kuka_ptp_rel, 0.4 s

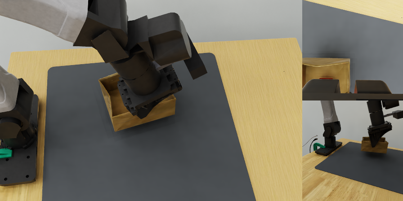R joints -5 77 49 -43 -5 -14, 246 -17 76, 34 6 -94, 18 -98 0, 2. Camera 211 -398 683, 8 56 -83, 99 -14 0

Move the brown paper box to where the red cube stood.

PTP_REL {A1 -11.03, A2 0.48, A3 0.37, A4 0.07, A5 0.21, A6 0.37}
GRIP(0.0)
